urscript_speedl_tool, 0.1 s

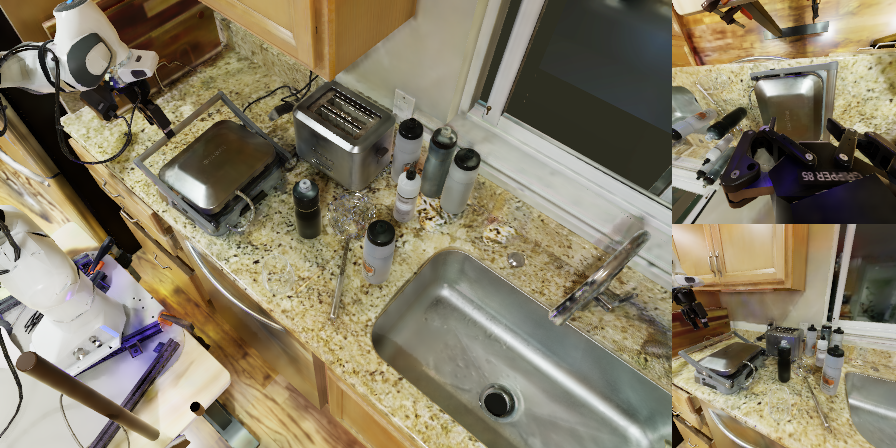R -435 910 854, 24 97 -6, -67 21 71, 84. Camera 1436, -1 84 54, 100 1 0

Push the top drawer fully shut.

speedl(in_tool([0.058, 0.167, -0.004, -0.21, -0.05, 0.03]), a=5)
rq_move(2)
